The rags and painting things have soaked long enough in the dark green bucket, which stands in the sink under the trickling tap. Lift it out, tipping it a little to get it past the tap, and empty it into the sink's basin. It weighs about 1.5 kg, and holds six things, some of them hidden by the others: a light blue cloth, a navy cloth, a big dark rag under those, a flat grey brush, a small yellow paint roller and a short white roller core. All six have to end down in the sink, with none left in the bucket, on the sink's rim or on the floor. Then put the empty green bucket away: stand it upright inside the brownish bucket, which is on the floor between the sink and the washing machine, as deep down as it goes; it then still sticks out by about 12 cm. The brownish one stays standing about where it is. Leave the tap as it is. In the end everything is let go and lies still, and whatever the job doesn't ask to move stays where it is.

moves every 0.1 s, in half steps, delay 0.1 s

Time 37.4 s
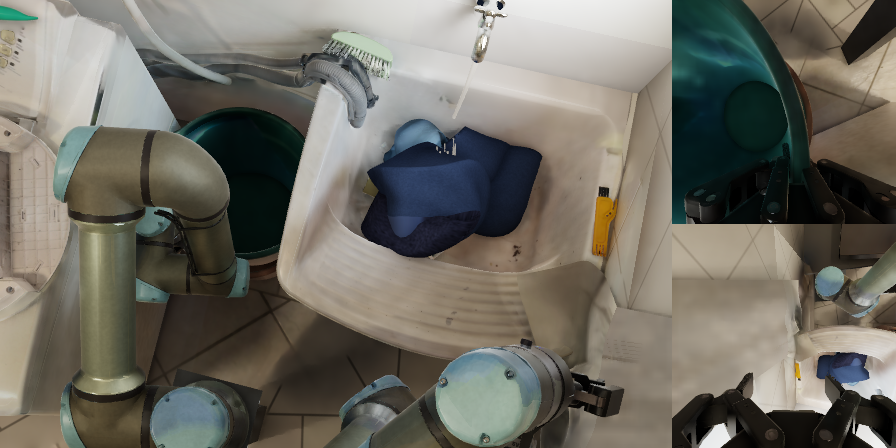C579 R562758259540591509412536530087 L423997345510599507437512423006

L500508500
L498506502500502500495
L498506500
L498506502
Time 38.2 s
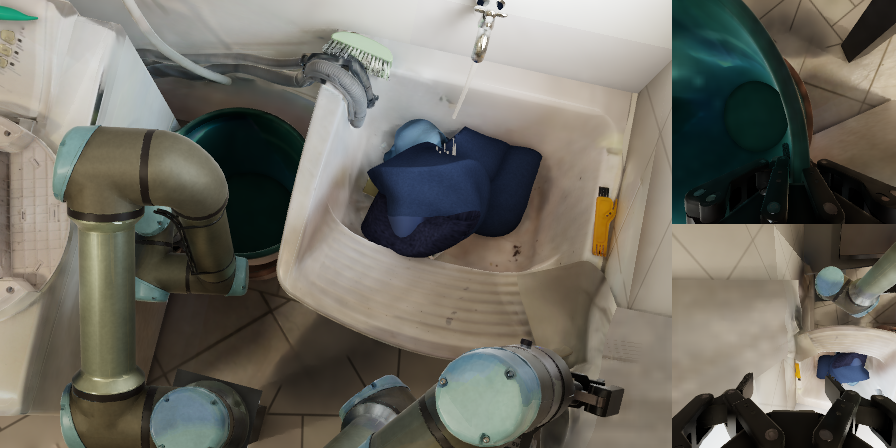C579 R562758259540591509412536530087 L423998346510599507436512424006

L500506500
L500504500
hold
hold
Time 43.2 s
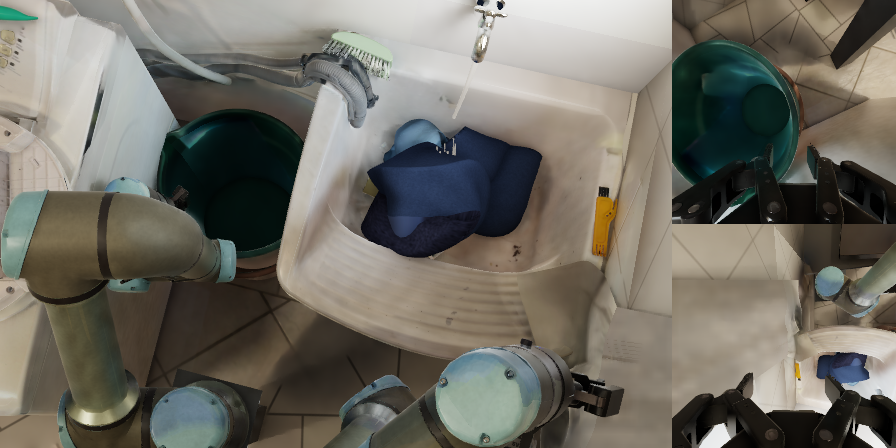C579 R562758259540591509412536530087 L419964345510599506436511424045

hold
hold
hold
hold
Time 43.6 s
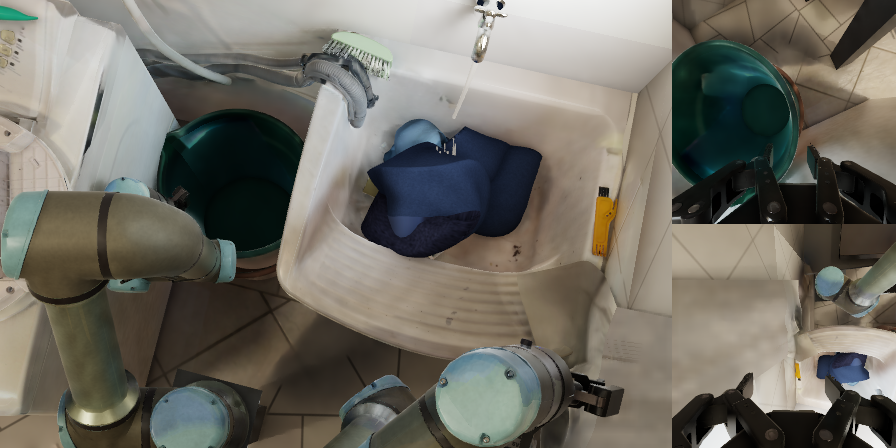C579 R562758259540591509412536530087 L419964345510599506436511424045

hold
hold
hold
hold
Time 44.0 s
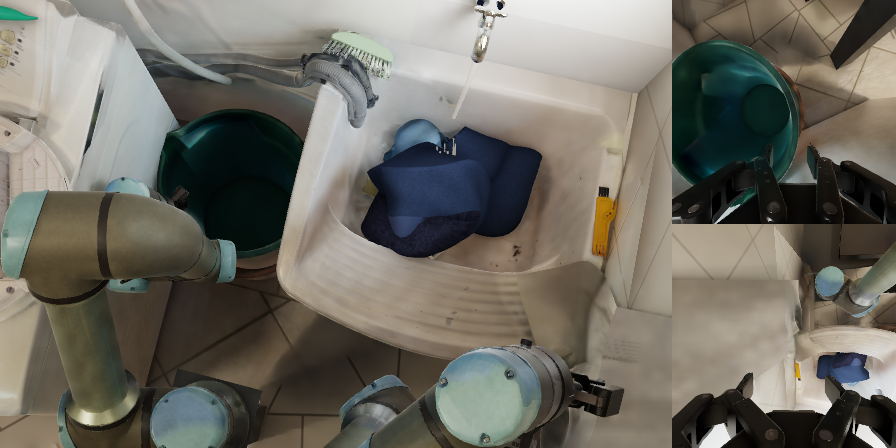C579 R562758259540591509412536530087 L419964345510599506436511424045

done
